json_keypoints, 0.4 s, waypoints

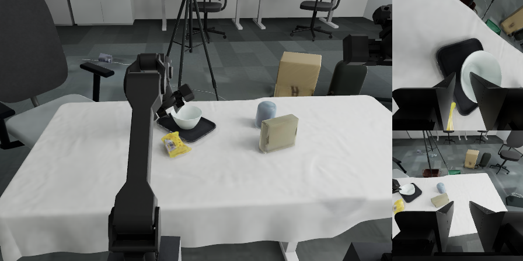R 351 -253 367, 76 -2 -65, -1 -100 1, 30. L 599 252 70, 50 -11 -86, 40 -85 34, 27. Camera -318 136 612, 83 2 -56, 3 -100 1
{"right": {"points": [259.9, -251.3, 444.7, 351.7, -228.1, 367.0, 351.2, -278.1, 367.6]}, "left": {"points": [538.5, 265.2, 172.5, 608.2, 232.3, 77.6, 589.3, 272.2, 61.5]}}

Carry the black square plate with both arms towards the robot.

{"right": {"points": [259.7, -251.4, 444.5, 351.6, -228.0, 366.9, 351.1, -278.2, 367.4]}, "left": {"points": [537.3, 286.1, 183.5, 609.5, 250.8, 91.4, 593.3, 291.4, 74.9]}}
